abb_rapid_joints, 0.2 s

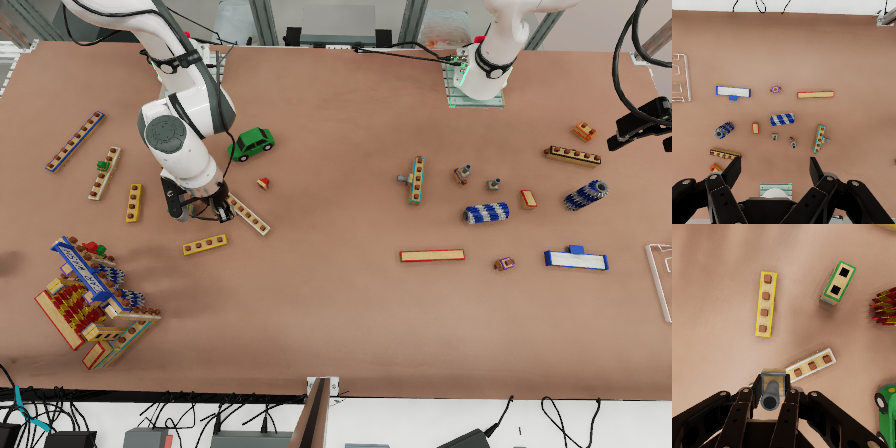R joints 25 19 0 -122 -3 142 94, 527 -279 116, 3 -2 -100, -92 -40 -2, 31. L joints 3 7 -5 -78 -1 79 -3, 556 498 503, -7 -2 -100, 0 -100 2, 88. Camera 839 24 935, -32 0 -95, -1 100 0
T_ROB_R: MoveAbsJ [25.5,18.9,0.1,-121.9,-2.8,142.3,93.5], vmax, fine, tool0;
T_ROB_R: g_MoveTo 31.2;
T_ROB_L: MoveAbsJ [2.9,6.5,-4.5,-78.4,-0.9,79.4,-3.4], vmax, fine, tool0;
T_ROB_L: g_MoveTo 87.7;

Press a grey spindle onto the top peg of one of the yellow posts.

T_ROB_R: MoveAbsJ [22.1,22.2,0.2,-117.8,0.6,140.4,89.5], vmax, fine, tool0;
T_ROB_R: g_MoveTo 0.1;
